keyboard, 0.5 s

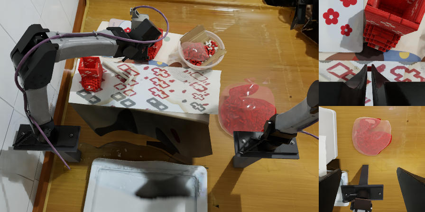R 450 563 519, 2 88 48, 100 -1 -3, 87. L -70 785 579, 5 71 70, 100 1 -8, 6. Camera 868, 1 91 41, 100 -1 0

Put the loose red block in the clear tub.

L> d67 r22 w5 i4 e14 l2 x6
